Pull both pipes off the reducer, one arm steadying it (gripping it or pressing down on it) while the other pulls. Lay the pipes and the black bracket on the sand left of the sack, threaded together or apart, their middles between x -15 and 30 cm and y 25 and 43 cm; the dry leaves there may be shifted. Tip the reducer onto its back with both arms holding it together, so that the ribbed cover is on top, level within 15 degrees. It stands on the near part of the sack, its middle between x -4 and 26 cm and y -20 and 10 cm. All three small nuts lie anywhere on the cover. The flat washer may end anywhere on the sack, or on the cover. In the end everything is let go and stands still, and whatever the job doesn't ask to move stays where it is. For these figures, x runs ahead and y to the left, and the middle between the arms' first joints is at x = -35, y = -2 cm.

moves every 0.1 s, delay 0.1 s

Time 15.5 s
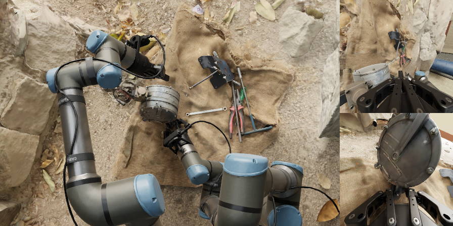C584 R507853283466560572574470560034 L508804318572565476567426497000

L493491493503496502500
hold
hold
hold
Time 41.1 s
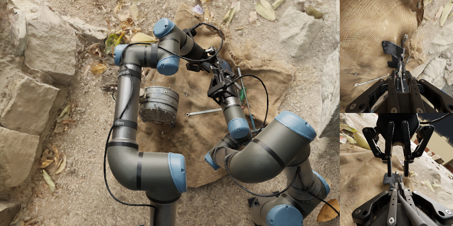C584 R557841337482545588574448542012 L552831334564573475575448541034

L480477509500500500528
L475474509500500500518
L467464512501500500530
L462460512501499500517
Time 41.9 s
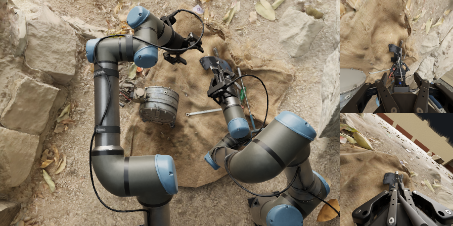C584 R557841337482545588574448542011 L531807338564575484573446541080

L462452481517488502500
L462453481517488502500
L462453481517488502500
L462453480517488502500
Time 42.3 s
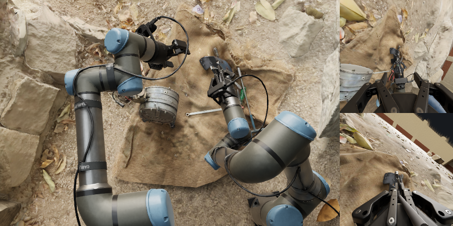C584 R557841337482545588574448542011 L518789332563577510569439539080

L462452481518488502500
L462452480518488502500
L462452481518489502500
L462452480517489502500
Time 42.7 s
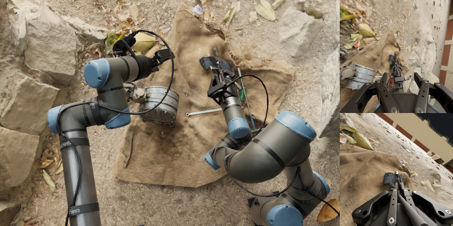C584 R557841337482545588574448542011 L504771324558573536565432534080

L462452481517488502500
L461453480517488501500
L461453481517488501500
L461453480517488502500
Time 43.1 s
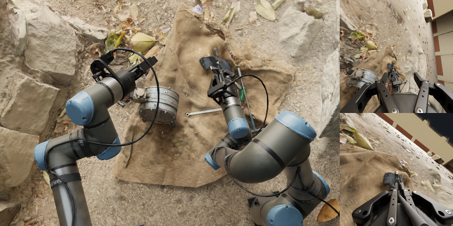C584 R557841337482545588574448542011 L490754317549564559562426528080

L462452480517488502500
L462452480518488502500
L462452480518488502500
L462452480518488502500
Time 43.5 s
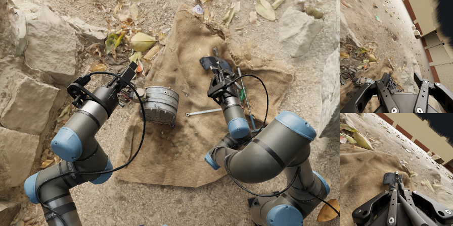C584 R557841337482545588574448542011 L476736310537549579560423520080

L475470487511493501500
L489488495504497500500
hold
hold
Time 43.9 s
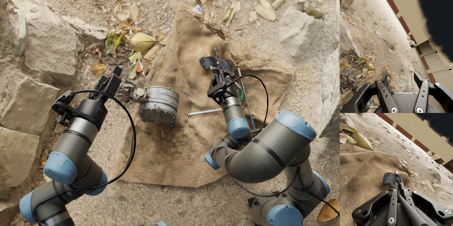C584 R557841337482545588574448542011 L469726306530539587560421515080

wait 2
R500499499
R499497499
R498492498
R497489498
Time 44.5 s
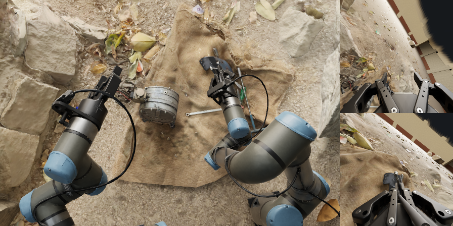C584 R557841337482545587574448542011 L468726306530539587560421515080

R497483498
R496481498
R495477497
R495476497
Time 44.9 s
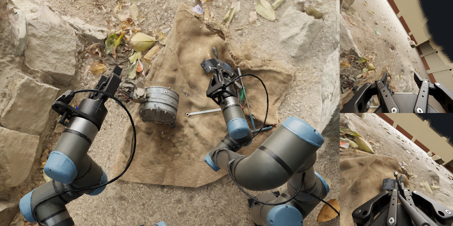C584 R555835336482545587574448542011 L468726306530539587560421515080

R495475497
R495476497
R497485498
R500493499
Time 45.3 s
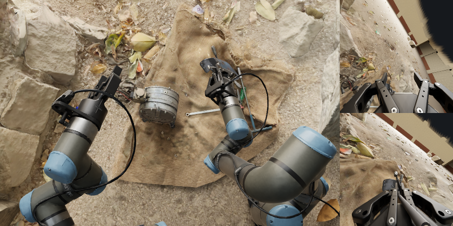C584 R553827335482545587574448542011 L468726306530539587560421515080

hold
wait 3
R497491499
R493483498501498500490
R486469496501495499490
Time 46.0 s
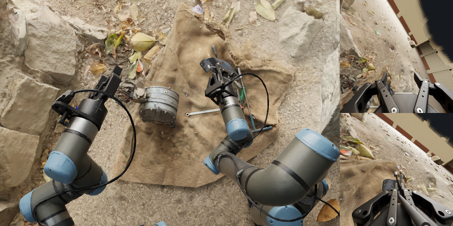C584 R553824335482545588574448542011 L468726306530539587560421515080

R482462496502493498490
R478456495502493497490
R476457494502493497490
R472460493502492497490
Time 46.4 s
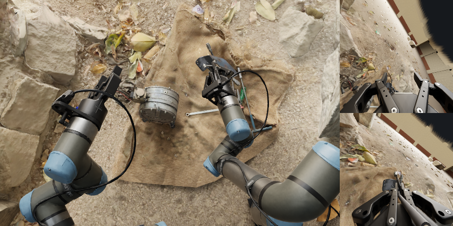C584 R547811333477544587569445546011 L468726306530539587560421515080

R469462493502491498490
R464467492502490497490
R462468491503489497490
R458472490503488496490
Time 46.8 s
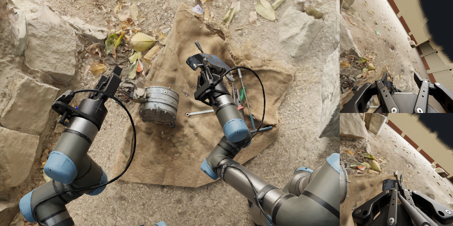C584 R535798331468542585562441552011 L468726306530539587560421515080

R456473490503488496490
R465480492502491497490
R476487494502494498490
R485493496501496499490
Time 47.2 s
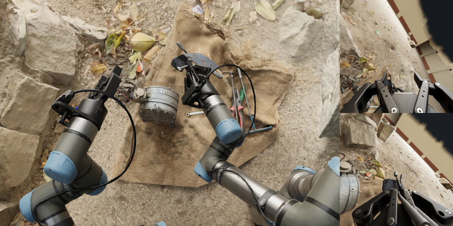C584 R522789327459541582552437558011 L468726306530539587560421515080

R484492496501496499490
R484492497501496499490
R484492497501496498490
R487494497501497499490
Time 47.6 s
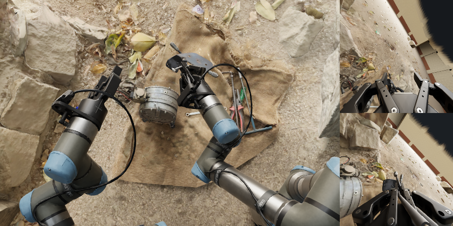C584 R516786326456541580548436559011 L468726306530539587560421515080

R487494496500497499490
R486493496501496499490
R484492496501495498490
R484493497501496498490
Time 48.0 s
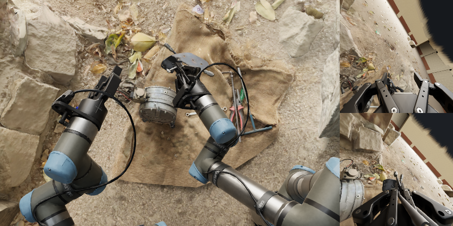C584 R512784325453541579545434561011 L468726306530539587560421515080

R484494497500496499490
R485493497501496499490
R487495497501496499490
R491498498
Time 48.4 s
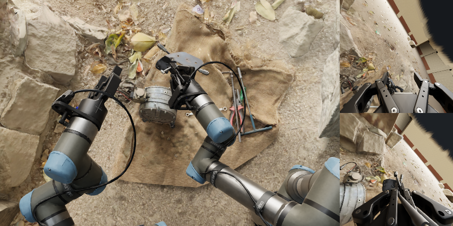C584 R507781324450540577541433562011 L468726306530539587560421515080

R492498498
R492498498500498499490
R490496498
R491496498501497499490
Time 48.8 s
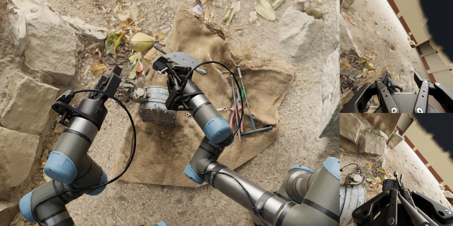C584 R504780323449541576539432563011 L468726306530539587560421515080

R492497498
R493498498
R493498498500498499490
R494498499
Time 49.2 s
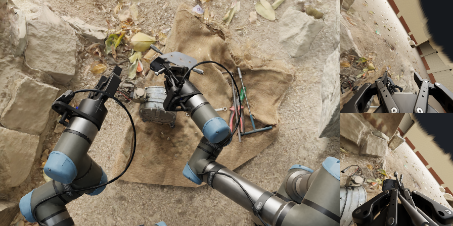C584 R501779322447540575537432563011 L468726306530539587560421515080

R494498499
R495497500
R495498499500499500490
R495499499
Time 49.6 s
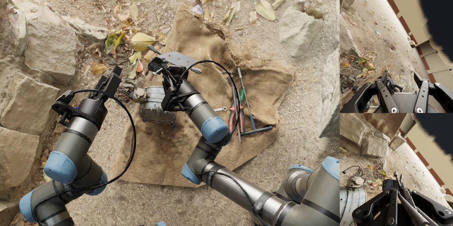C584 R500778322447541574536431563011 L468726306530539587560421515080

R496500499
R496499500501499499490
R496500499
R496500499
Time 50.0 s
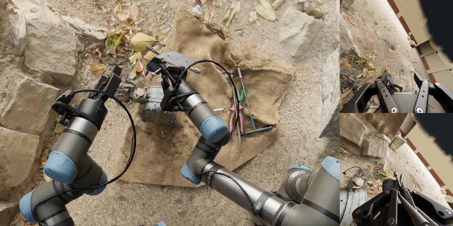C584 R499778322446541574535431563011 L468726306530539587560421515080

R497499499
R497499500500499500490
R496499499
R496499499
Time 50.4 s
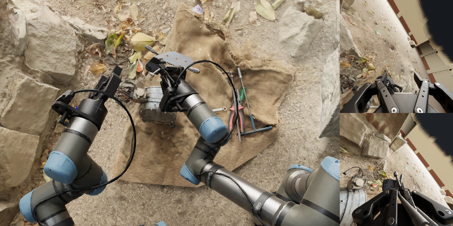C584 R498777322446540574534431563011 L468726306530539587560421515080

R497499500
R496499500500499500490
R496500499
R497501499
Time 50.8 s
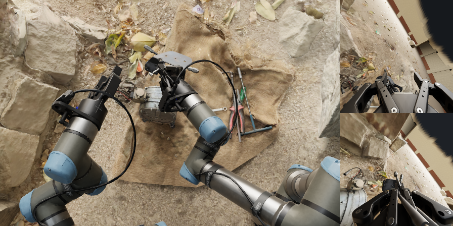C584 R497777321445540573534431564011 L468726306530539587560421515080

hold
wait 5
R483502494501495498490
R443507477503484493490
R393515450505470488490
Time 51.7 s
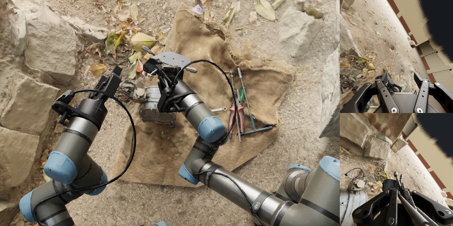C584 R493777320443541571530430564011 L468726306530539587560421515080

R360522423508460485490
R405517444506473491490
R412518437507473492490
R421518435507474493490
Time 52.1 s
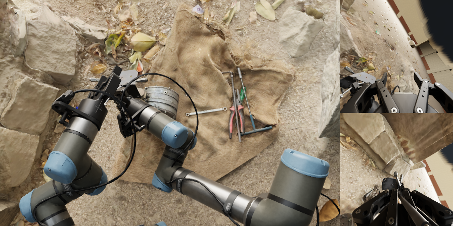C584 R453783298425545548494422563011 L468726306530539587560421515080

R418518429507472493490
R465510467503487497490
R492504492501497499490
hold
